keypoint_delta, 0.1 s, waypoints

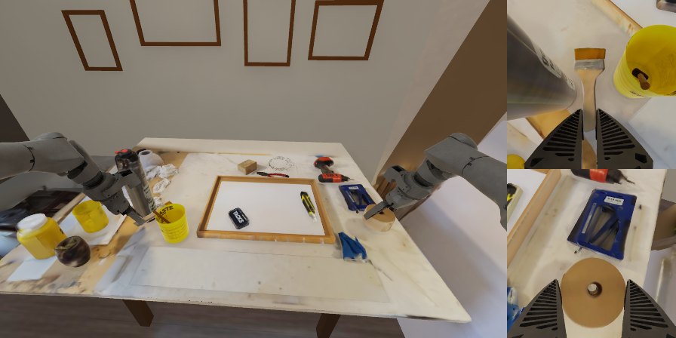R 510 598 601, -9 94 33, 96 -1 29, 113. L -436 589 559, 17 95 24, 73 4 -68, 23. Base. Camera 661, 0 54 84, 100 0 0

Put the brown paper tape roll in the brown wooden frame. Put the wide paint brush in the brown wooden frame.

R492483499538498512460501488 L507447496482499517515500486 B500500500
